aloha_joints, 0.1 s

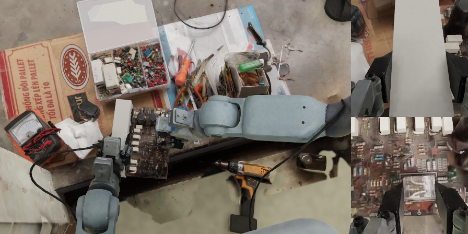R joints -7 59 -66 89 53 -37 -6, 419 46 58, 15 47 -87, 94 -33 -1, 29. L joints 80 -67 -18 -105 -15 32 4, 453 161 79, 72 -26 -64, -34 -94 0, 45. Camera 116 83 1327, 27 -7 -96, -26 -97 0
[1.391, -1.177, -0.316, -1.827, -0.260, 0.561, 0.063, 0.44, -0.129, 1.022, -1.150, 1.559, 0.932, -0.639, -0.109, 0.29]

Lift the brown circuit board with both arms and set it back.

[1.409, -1.218, -0.337, -1.879, -0.261, 0.593, -0.002, 0.00, -0.008, 1.033, -1.253, 1.549, 0.974, -0.579, -0.152, 0.00]
